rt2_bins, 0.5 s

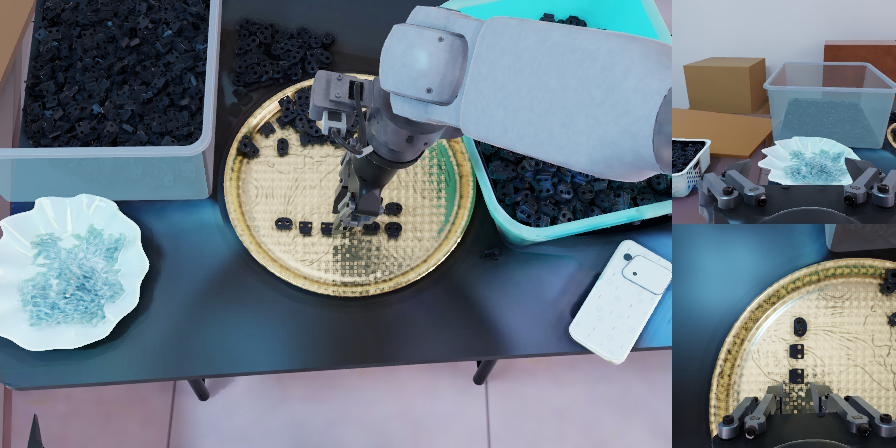R 566 -191 30, 6 29 -96, 94 -33 -4, 27. L 416 194 144, 95 -18 -25, -18 -98 2, 90. Camera 165 -58 915, 40 -13 -90, -31 -95 0

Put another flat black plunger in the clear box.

0 128 133 117 128 128 128 175 128 128 128 128 128 128 0
